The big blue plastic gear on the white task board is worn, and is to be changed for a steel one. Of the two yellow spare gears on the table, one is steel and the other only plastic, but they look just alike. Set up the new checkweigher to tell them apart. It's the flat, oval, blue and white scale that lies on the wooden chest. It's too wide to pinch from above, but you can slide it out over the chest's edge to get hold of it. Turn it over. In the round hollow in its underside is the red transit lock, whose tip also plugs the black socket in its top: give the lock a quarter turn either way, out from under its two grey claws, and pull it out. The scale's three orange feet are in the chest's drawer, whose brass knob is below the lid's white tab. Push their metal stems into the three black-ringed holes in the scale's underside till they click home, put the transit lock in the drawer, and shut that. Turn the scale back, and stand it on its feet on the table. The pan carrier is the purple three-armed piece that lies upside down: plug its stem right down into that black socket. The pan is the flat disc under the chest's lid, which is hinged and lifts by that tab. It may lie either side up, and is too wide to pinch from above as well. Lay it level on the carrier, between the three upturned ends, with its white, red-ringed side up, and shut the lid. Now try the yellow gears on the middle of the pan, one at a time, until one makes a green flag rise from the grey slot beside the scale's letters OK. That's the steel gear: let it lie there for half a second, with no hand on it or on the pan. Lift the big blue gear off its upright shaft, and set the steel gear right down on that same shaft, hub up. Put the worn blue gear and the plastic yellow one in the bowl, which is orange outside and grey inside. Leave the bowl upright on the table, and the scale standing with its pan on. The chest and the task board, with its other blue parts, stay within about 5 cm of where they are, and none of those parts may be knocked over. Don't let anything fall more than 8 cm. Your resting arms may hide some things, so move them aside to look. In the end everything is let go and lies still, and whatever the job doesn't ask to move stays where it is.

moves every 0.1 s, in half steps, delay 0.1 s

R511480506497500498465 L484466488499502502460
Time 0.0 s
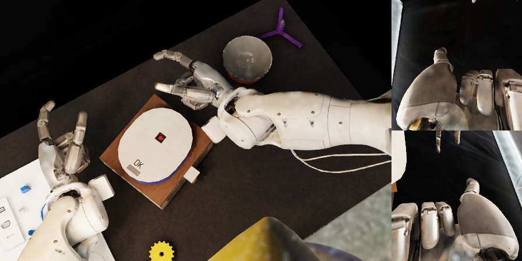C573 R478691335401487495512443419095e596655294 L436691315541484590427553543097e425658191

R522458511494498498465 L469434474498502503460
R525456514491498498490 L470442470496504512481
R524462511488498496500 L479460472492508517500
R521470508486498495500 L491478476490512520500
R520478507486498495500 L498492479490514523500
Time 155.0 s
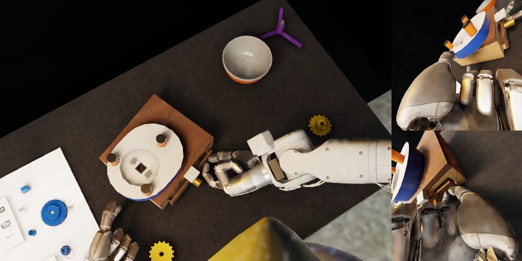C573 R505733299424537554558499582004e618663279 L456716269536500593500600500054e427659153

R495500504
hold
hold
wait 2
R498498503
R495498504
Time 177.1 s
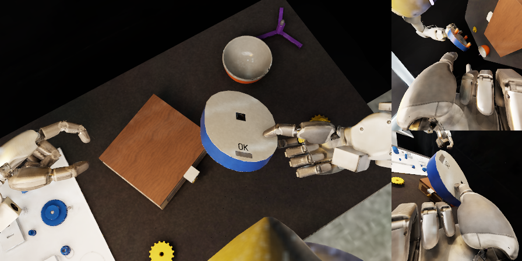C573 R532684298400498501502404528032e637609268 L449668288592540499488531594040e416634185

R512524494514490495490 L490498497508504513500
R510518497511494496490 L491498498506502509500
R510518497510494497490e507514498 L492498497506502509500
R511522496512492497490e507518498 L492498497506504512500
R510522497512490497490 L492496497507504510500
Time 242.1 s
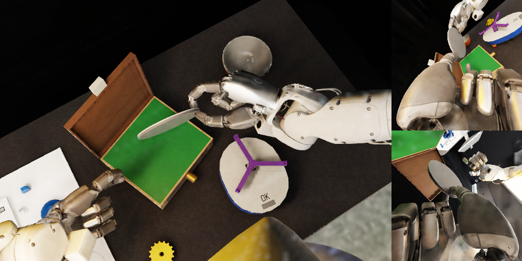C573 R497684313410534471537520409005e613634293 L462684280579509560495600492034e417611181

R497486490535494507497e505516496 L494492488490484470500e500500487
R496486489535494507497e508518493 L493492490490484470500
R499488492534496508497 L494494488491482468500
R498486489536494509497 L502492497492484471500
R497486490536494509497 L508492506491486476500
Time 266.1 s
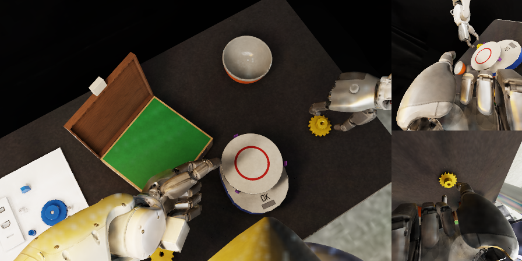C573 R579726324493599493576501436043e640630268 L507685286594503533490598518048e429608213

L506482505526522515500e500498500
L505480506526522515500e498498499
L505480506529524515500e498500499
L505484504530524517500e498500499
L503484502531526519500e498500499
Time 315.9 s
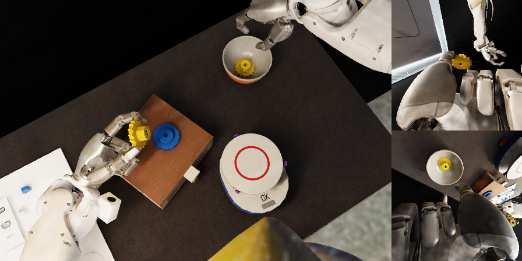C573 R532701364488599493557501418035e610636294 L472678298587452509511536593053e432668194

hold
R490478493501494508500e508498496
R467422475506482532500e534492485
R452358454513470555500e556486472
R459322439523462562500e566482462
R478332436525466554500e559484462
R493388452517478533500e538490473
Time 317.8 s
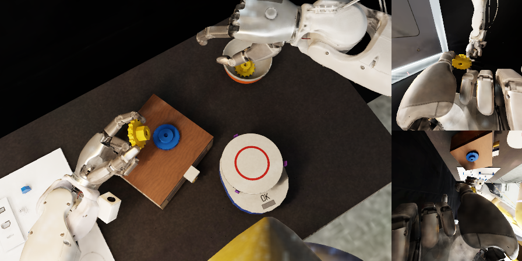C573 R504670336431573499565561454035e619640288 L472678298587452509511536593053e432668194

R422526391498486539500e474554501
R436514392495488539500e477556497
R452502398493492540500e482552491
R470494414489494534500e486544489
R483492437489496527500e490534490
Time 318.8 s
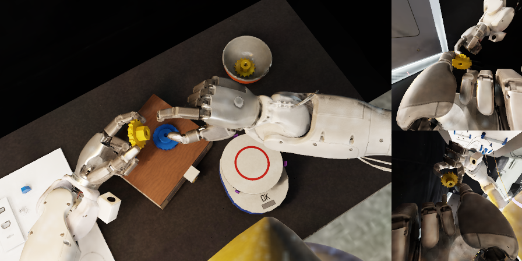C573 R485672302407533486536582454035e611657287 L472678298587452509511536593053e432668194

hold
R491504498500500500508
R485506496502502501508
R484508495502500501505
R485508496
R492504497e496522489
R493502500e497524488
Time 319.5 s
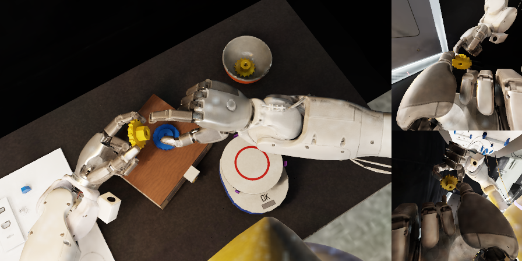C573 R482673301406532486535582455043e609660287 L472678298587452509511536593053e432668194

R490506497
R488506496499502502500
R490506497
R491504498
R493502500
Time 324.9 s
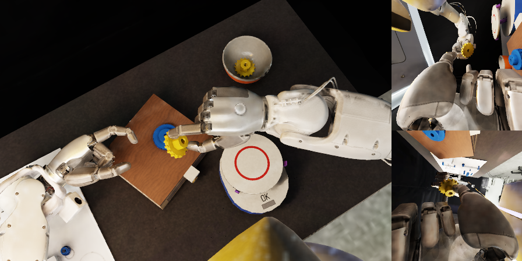C573 R492682297426565484566566463023e620656282 L466685292599490487515534593044e431666197

R524508498502498484490 L505502494502506514500
R527508498503496482490 L505500494504506515500
R526508499502496484490 L505502494505506516500
R516504499502498491490 L502502497503502510500
R516504499502498491490 L504502495503502510500
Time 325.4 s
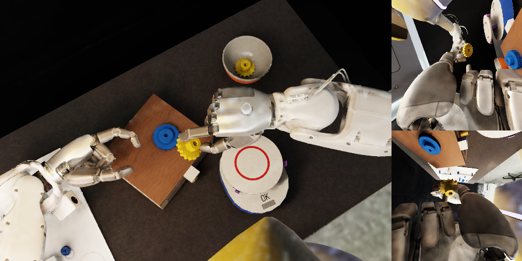C573 R498684297436575484575557467023e623652282 L467685290598503482516533593044e430664197

R522508497504498485490 L505504494504506515500
R525510497502498484490 L505502494505506516500
R526510499502496484490 L506502492505506516500
R516504499503498490490 L501502496503504510500
R516504499503498490490 L501502496503504510500
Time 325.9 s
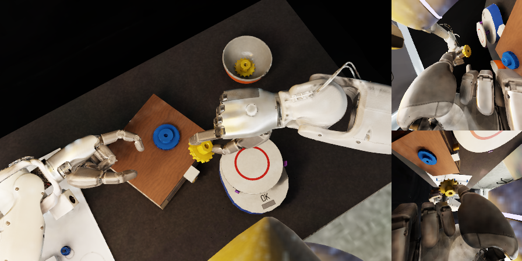C573 R504686296446583484582548470023e625648281 L469686288596516478516531594044e428662196

R524508498501498486490 L505502494505504514500
R527510498502498484490 L505502494506504515500
R525510497502496484490 L505504494505506516500
R516504499503498490490 L504502495503504510500
R516504499503498490490 L504500495503502510500
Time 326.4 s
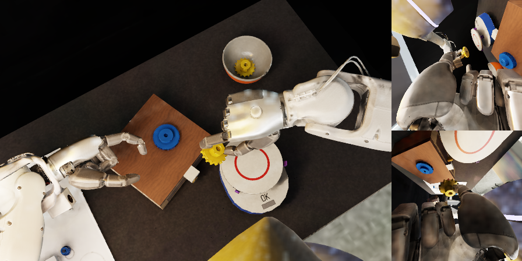C573 R510688295458589485589537473023e627645281 L470686287592528474517529594044e427659196

R521508498504498485490 L505502494506504515500
R524510498502498484490 L505502494506506515500
R527508498502496484490 L505502494506506515500
R517504498503498490490 L502502497504502511500
R516506499503498490490 L501502496504502511500
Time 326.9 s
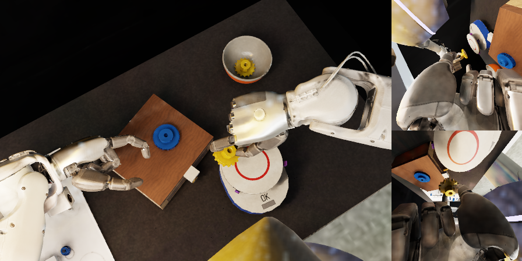C573 R516690295470594486594526476023e628643280 L472686285587540472518527595044e425657195

R523510500502498487490 L503504492505504514500
R525508497502498484490 L505504494506504515500
R525508497502496484490 L505502494506506515500
R516506499502498491490 L504502495504504511500
R516508499502498491490 L504502495504502511500
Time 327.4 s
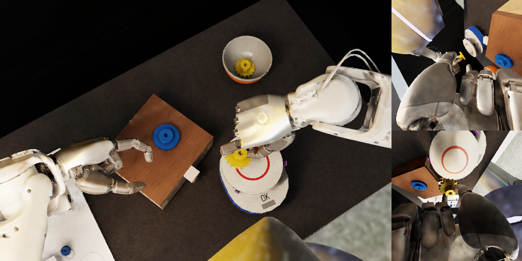C573 R521692294482598488597515479023e629642280 L473687283580552471519524595044e424655193

R521514498502498487490 L505502494508504513500
R521516498504498485490e499486504 L505502494508506516500
R521516498504498485490e499486504 L505502494508504516500e491480496
R512506501502498491490 L502502497504502508500e492484497
R508512499499498494490 L501502496502502507500
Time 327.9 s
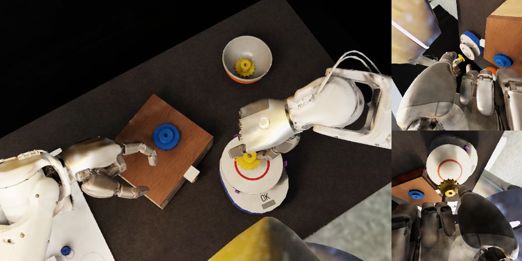C573 R526696294494599490598504481023e629640280 L474687282572563471520521596044e422652192

R510522500501500496490 L505502494506504512500
R511526498502500494490 L504502495508504513500
R508524499502498494490 L504502495507504510500
R507522500499498494490 L504502495506502509500
R506516499 L502502497504502508500
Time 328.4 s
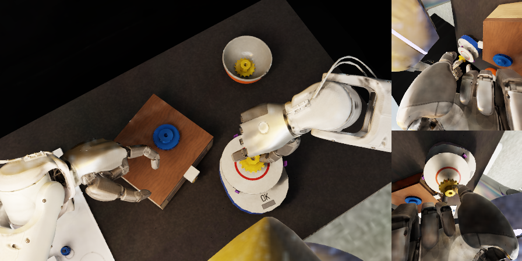C573 R529701294499600491598499482023e629640281 L476688280565571472521518596044e421651191

R503506500 L505502494509506514500
R500502500 L508504489513508520500
Re499488504 L506504489511506518500
Re499486504 L506502492510504517500
R498496503 L506502492511504516500
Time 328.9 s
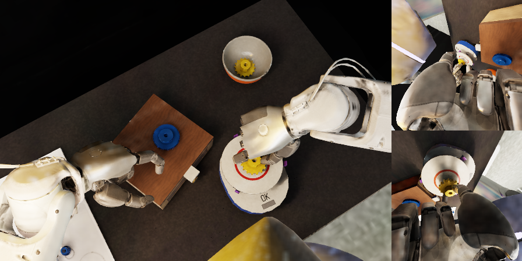C573 R529703293501600491598498483023e628640281 L477688278552582476524513596044e420649189

L506502492512506514500
L505502494509506512500
L505502494507504510500
L505502494509502512500
L504502495507504510500
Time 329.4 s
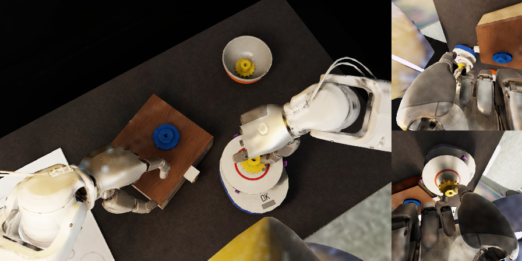C573 R529703293500600491598498483023e628639281 L479689276541589481527508596044e419647188

L502502497506504509500
L504502495507504508500
L504502495507502508500
Re499488504 L504502495507502508500
Re499486504 L504502495507504508500e495486496
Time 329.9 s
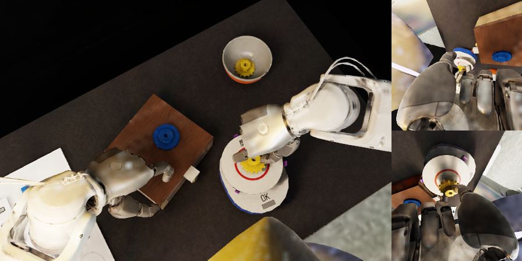C573 R529703293500600491598498483023e628639281 L480689274533593485530504595044e419646186

L504502495507504508500e495486496
L502500497508502509500
L502500497507502510500
L504502495506504509500
L504502495505504506500
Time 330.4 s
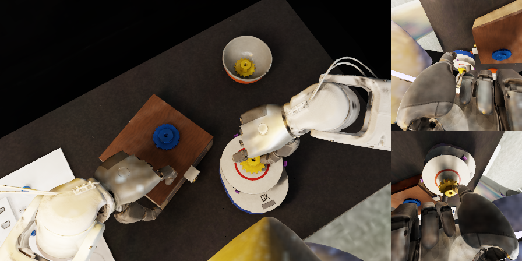C573 R529703293500600491598498483023e628637282 L481690273525596490533501594044e418644186

hold
hold
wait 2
R502512501
R502524501
R501524498
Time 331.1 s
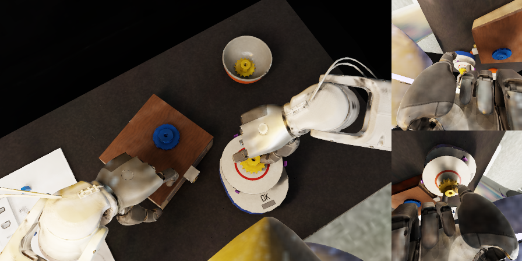C573 R529704294500600491598498482023e628638282 L482690272523597492534500594044e418644185

R501518498
R500514500
R500510500
R502504501503500500524
R502500504503500500524
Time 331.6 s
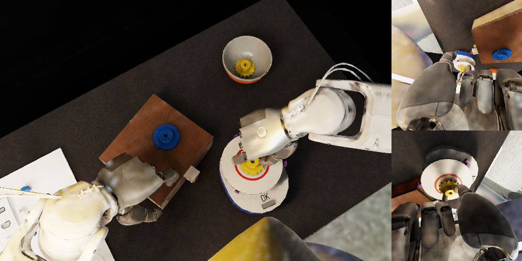C573 R529708294500600491598498482023e627639282 L482690272523597492534500594044e418644185

R500498503500500500519
R502496501
R502478501e502482501
R502458504e504476501
R501444506
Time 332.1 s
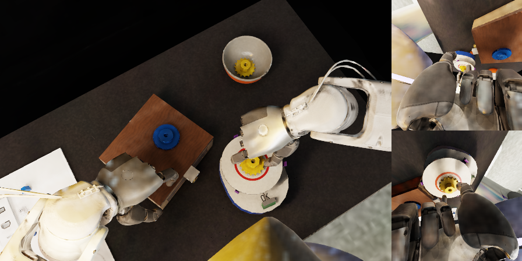C573 R530705294500600491598499482042e628637282 L482690272523597492534500594044e418644185

R502440501
R500464500
R501492498
hold
hold
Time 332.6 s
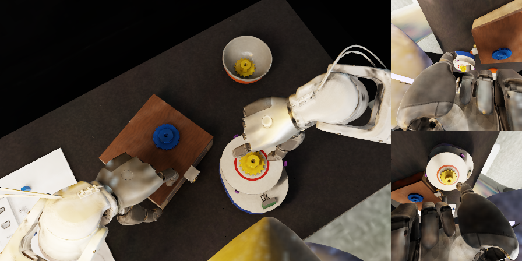C573 R530695295500600491598499482042e628634282 L482690272523597492534500594044e418644185

hold
R496502505e495500504
R485506516494502501500e482502517
R470508533489504502500e465502529
R455510549488506503500e450498540
R446508562488508503500e438492546
R442502574489508502500e427484547
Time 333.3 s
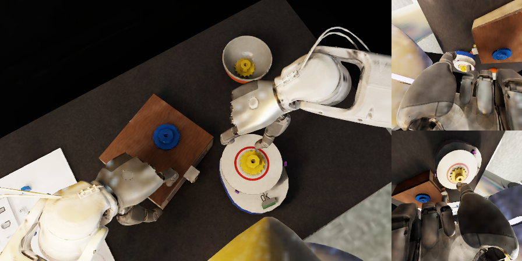C573 R522697304498599483598498478042e620633288 L482690272523597492534500594044e418644185

R440496583494510501500e422476544
R444488588499510502500e422468536
R448478586503510502500e428466528
R455472579507510500500e437466520
R467474560507508500500e450472513
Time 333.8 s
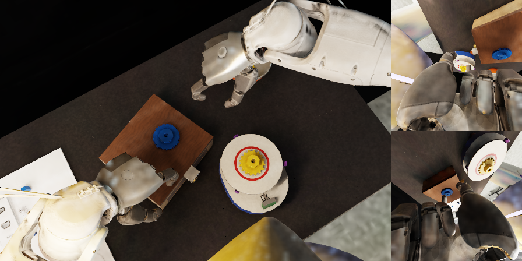C573 R508695326495598481595499468042e602627298 L482690272523597492534500594044e418644185

R481482536e471482505
R492494514e489494502
hold
hold
hold
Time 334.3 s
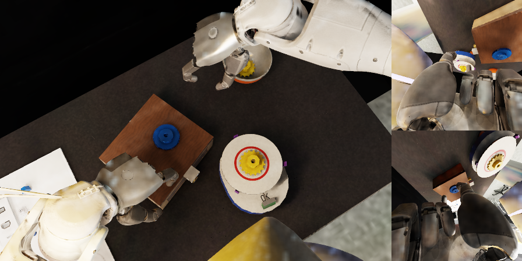C573 R505692333494598483594500465042e595623299 L482690272523597492534500594044e418644187

hold
L510502507e501502508
L536506525499500494500e509508534
L569512545498500489500e518512566
L599518558500502487500e530514590
L620520561498502489500e544512604
L629524555496502492500e556508608
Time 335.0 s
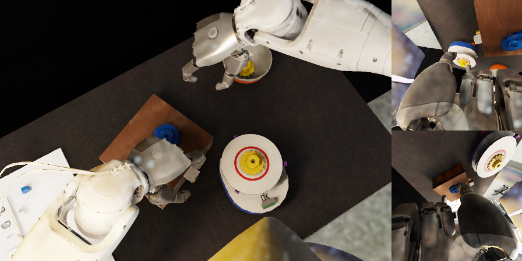C573 R505692333494598483594500466042e595623299 L498693283530595491534498594044e423646201

L626524545e562502600
L613522533497500500500e562498584
L587518524e553496565
L553512513e534496538
L520504503e514498515
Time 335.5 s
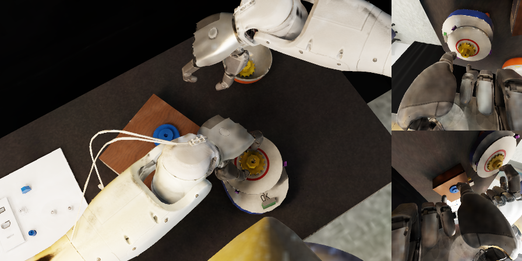C573 R505692333494598483594500466043e595623299 L526699293532594489534500594044e437647223

L504500501
hold
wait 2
L503512500
L503524500498500499500
L504528498
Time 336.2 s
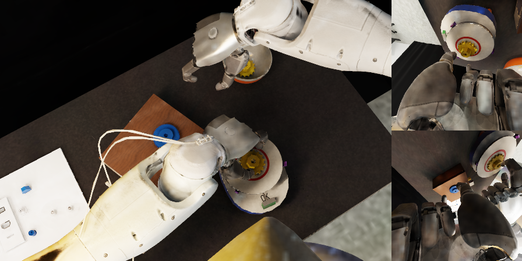C573 R505692333494598483594500466043e595623299 L528701293532594489534500594044e439647224

L503524500
L503524500
L504526498
L504520498
L504508498498500499460
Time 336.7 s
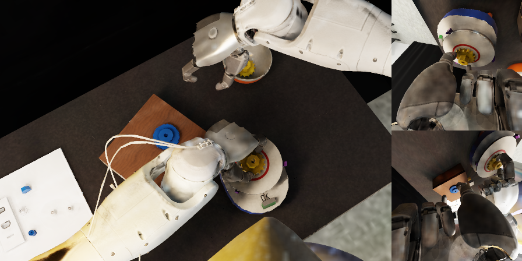C573 R505692333494598483594500466043e595623299 L529708293532594488534500594044e441650224

L504500498500500500460
L503500500499500502478
L501500498499502502478
L500464500500500500478
L500430500
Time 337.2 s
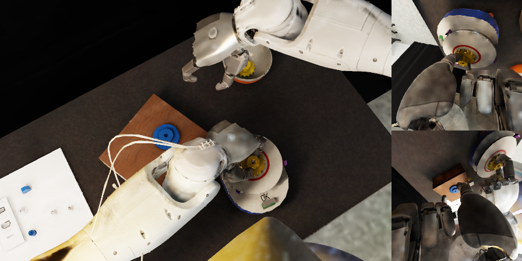C573 R505692333494598483594500466043e595623299 L529707293532594488534501594024e441649225

L499418502
L499420502
L499454502
L500490500
hold
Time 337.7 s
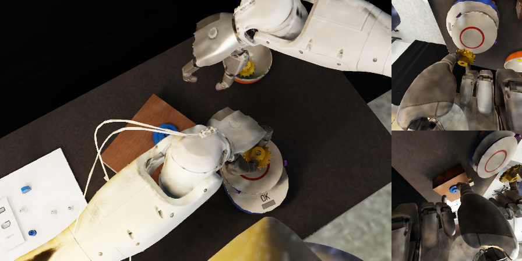C573 R505692333494598483594500466043e595623299 L529691293532594488534501594024e438643225

hold
L486504505498498499490e495500494
L446514515500490497490e478502476
L391526525498478496490e456504452
L339538527496470495490e443506429
L300548516498464496490e439504409
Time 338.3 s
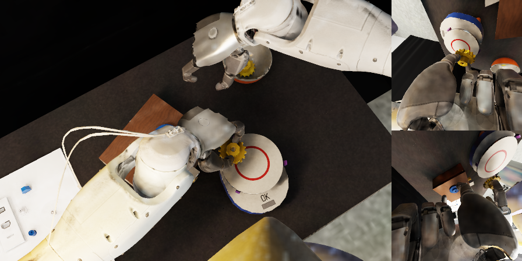C573 R505692333494598483594500466043e595623299 L512695297535593491523501597024e432644217

L271554495498460499490e439498391
L254554467497458500490e447492382
L252548440499458502490e457488375
L264540417499460504490e470482377
L291532402500466507490e482478388
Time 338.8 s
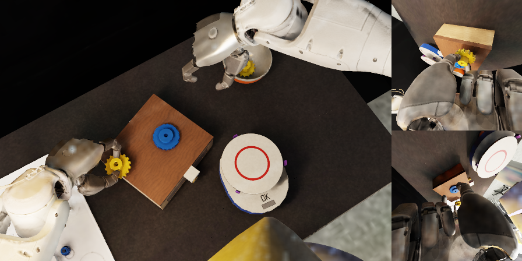C573 R505692333494598483594500466043e595623299 L450708289537593503485503599024e419642188

L329522401500472507490e492480404
L376514416498478506490e499482429
L427506447499488504490e500488457
L474500481e501496486
L495498496
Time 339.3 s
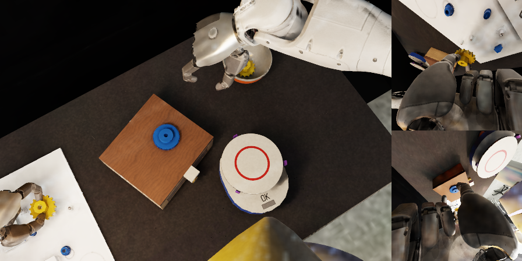C573 R505692333494598483594500466043e595623299 L415713270531595509466502594024e416638169

hold
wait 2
L500516500e501506506
L500544500e501514516
L503550500e501516518
L503524500e501510508
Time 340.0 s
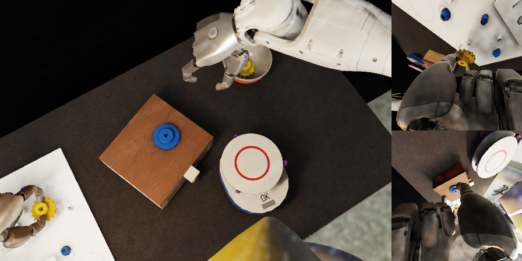C573 R505692333494598483594500466043e595623299 L415718269530595509466502594024e417639170

L502504501
hold
hold
hold
R487510488e496508502
R451534458e481530506
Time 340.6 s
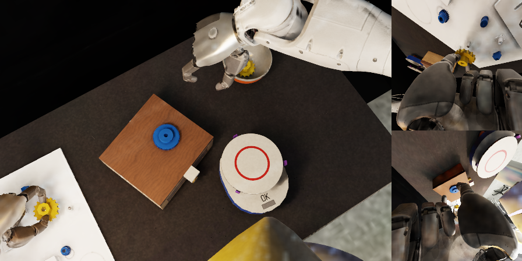C573 R504692333494598483594500466043e595625299 L415720269531595509466502594024e417641171

R420558424500498497500e461554508
R407564404e454570505
R419550411500500500500e462566501
R449530439e477544497
R481512476e491518498
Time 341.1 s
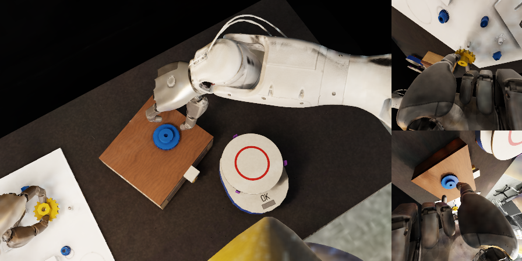C573 R484705314494599484594500466043e586637300 L415720269531595509466502594024e417641171

R498502496
hold
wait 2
L500504500
L500506500
L500506500
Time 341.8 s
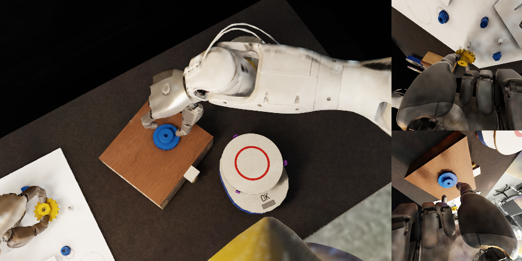C573 R483705312495599484594500466043e585639300 L415720269531595509466502594024e417641171

L500506500
L500506500
L500506500
L500506500
L500506500498500499490
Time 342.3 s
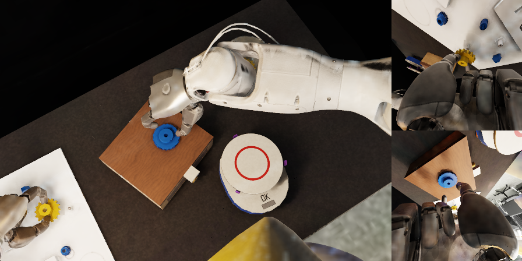C573 R483705312495599484594500466043e585639300 L415722269531595509466502594024e417641171

L500506500
L502506501
L502506501
L500506500
L500506500
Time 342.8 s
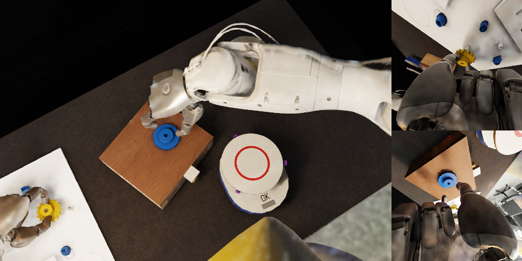C573 R483705312495599484594500466043e585639300 L415724269531595508466503594024e417642172

L500506500
L500506500
L500506500
L500506500
L500506500497500500490
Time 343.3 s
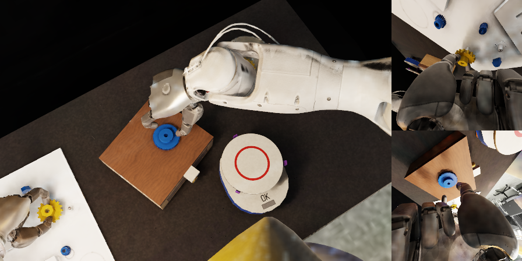C573 R483705312495599484594500466043e585639300 L415725269531595508466503594024e417643173

L500506500
L499504502
L499506502
L502506501
L500506500
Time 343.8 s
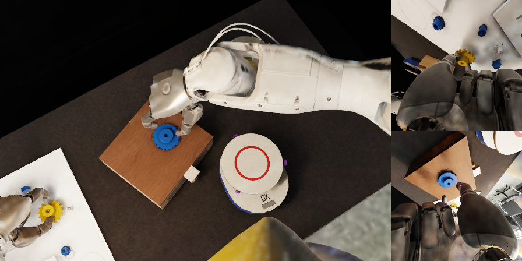C573 R483705312495599484594500466043e585639300 L415727269531595507466504594024e417643174

L500506500
L500508500
L500508500
L500506500
L500506500
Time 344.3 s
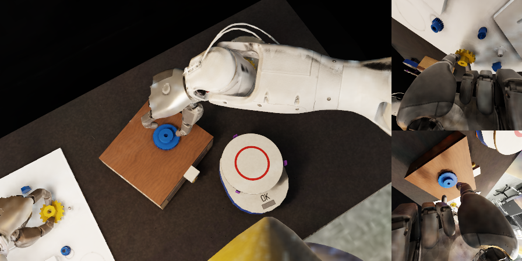C573 R483705312495599484594500466043e585639300 L415729269531595507466504594024e417644175

L502506501
L502506501
L500506500
L500508500
L500508500
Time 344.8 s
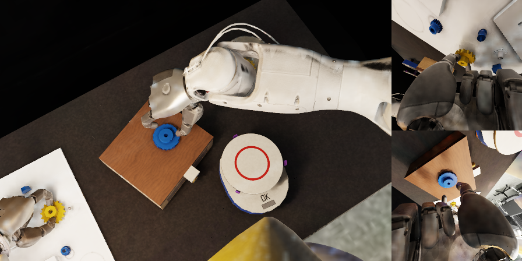C573 R483705312495599484594500466043e585639300 L415731269531595507466504594024e418645175

L500506500
L500506500
L500506500
L500506500
L502506501
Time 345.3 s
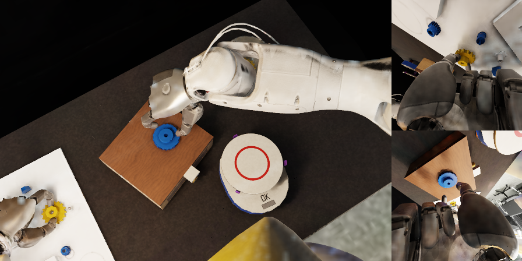C573 R483705312495599484594500466043e585639300 L415732269531595507466504594024e418646176

L502506501
L499506502
L500506500
L500500500
hold
